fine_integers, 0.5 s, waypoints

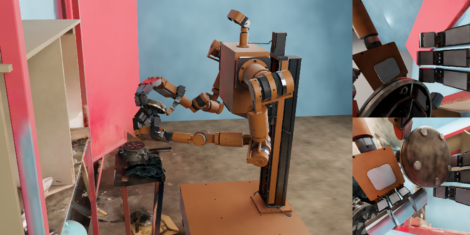R 425 83 351, 19 59 -78, -97 21 -8, 70, tips -125 -33 147, -190 -136 120, -163 -164 119, -118 -174 117. L 469 25 338, -29 -44 85, 35 -87 -34, 20, tips -137 68 120, -120 93 121, -93 115 118, -70 139 107. Camera 509 1779 923, -9 -93 -34, -100 10 0
42465,8334,35107,-16148,19484,4772,7024,-12526,-3311,14658,-19019,-13640,11987,-16319,-16389,11929,-11762,-17395,11661,46866,2523,33800,5305,5951,-27408,2020,-13670,6787,11986,-12008,9275,12130,-9263,11459,11816,-6992,13934,10742

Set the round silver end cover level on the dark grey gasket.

42241,8037,35511,-16179,19507,4730,6831,-12549,-3377,14621,-19015,-13627,11945,-16320,-16380,11887,-11787,-17416,11655,47254,3046,32840,5346,5889,-27422,4546,-13581,6119,12678,-14108,11317,12745,-11518,13834,12634,-9089,16294,11501
